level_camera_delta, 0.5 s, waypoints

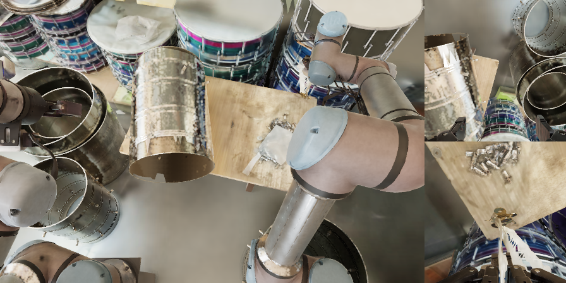R 413 758 711, 23 94 25, -74 0 68, 11. L -366 521 366, 1 87 49, -100 1 0, 87. Camera 954, 1 88 48, 100 -1 0

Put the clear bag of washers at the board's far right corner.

R515586502500491500490
